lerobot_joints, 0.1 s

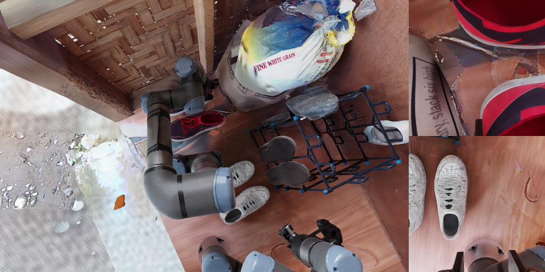R joints -54 -66 -94 -118 95 27, 272 -150 414, -16 -2 -99, 14 -99 0, 44. L joints -16 -82 -134 -59 74 179, 292 469 93, 23 -17 -96, -93 23 -27, 11. Camera 143 207 1368, 3 7 -100, 90 -43 0
{"right_j1.pos": -53.8, "right_j2.pos": -65.8, "right_j3.pos": -94.5, "right_j4.pos": -118.1, "right_j5.pos": 94.5, "right_j6.pos": 27.2, "right_grip.pos": 51, "left_j1.pos": -16.3, "left_j2.pos": -82.3, "left_j3.pos": -134.3, "left_j4.pos": -59.0, "left_j5.pos": 74.1, "left_j6.pos": 178.9, "left_grip.pos": 13}

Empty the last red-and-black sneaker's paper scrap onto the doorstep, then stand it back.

{"right_j1.pos": -53.8, "right_j2.pos": -65.8, "right_j3.pos": -94.5, "right_j4.pos": -118.1, "right_j5.pos": 94.5, "right_j6.pos": 27.2, "right_grip.pos": 51, "left_j1.pos": -17.1, "left_j2.pos": -84.4, "left_j3.pos": -135.5, "left_j4.pos": -55.2, "left_j5.pos": 74.1, "left_j6.pos": 178.5, "left_grip.pos": 0}
